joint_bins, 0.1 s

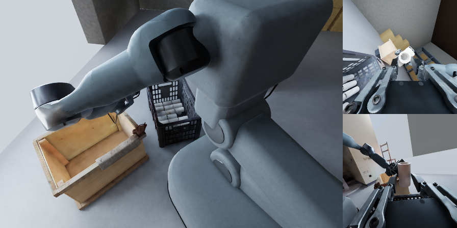R joints -34 43 -34 84 61 23 -50, 411 10 388, 15 99 6, 98 -14 -15, 41. L joints 19 -36 60 -81 -108 3 63, 415 45 390, 21 -97 16, -52 3 86, 33. Camera -273 395 906, 56 -34 -75, -52 -85 -1

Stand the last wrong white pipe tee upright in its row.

128 128 128 129 128 128 129 55 128 128 128 128 128 128 128 54
